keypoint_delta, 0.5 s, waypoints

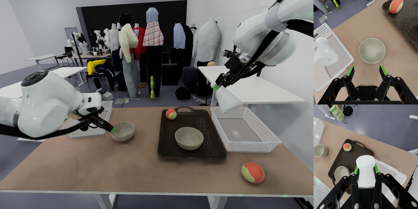R 310 280 657, -38 84 38, 87 19 46, 50. L -260 391 507, 18 87 47, 84 11 -53, 89. Camera 496, -2 48 88, 100 5 0

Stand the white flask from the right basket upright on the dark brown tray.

R470537500459421533374406515
